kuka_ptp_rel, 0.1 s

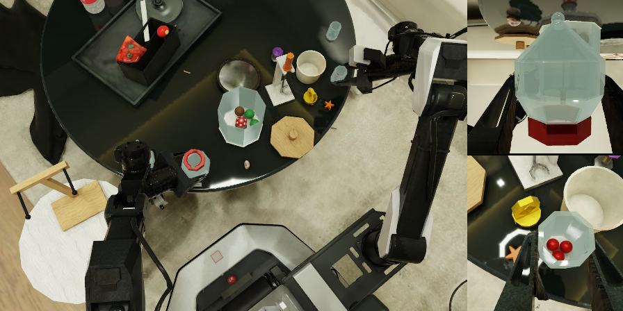R joints -44 144 -96 40 54 -94, 398 -530 96, 57 57 -59, 75 -66 8, 31. L joints -35 155 -117 12 -42 -141, 423 -87 97, 1 -82 -58, 100 2 -1, 66. Camera 167 -18 992, 23 -17 -96, -59 -81 0

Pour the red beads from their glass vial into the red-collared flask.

R: PTP_REL {A1 1.31, A2 -1.99, A3 1.32, A4 0.35, A5 -0.71, A6 -1.76}
R: GRIP(17.9)
L: GRIP(51.7)
